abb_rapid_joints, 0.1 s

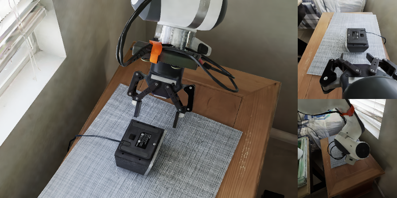R joints -52 46 22 -124 29 137 31, 420 -93 41, -1 69 -72, 100 0 -2, 87. Camera 278 353 748, 20 -57 -80, -94 -33 0
MoveAbsJ [-52.4,45.6,22.2,-124.2,29.4,137.4,30.8], vmax, fine, tool0;
g_MoveTo 87.2;

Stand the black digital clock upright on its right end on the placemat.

MoveAbsJ [-54.0,49.4,22.6,-120.2,30.3,134.7,29.6], vmax, fine, tool0;
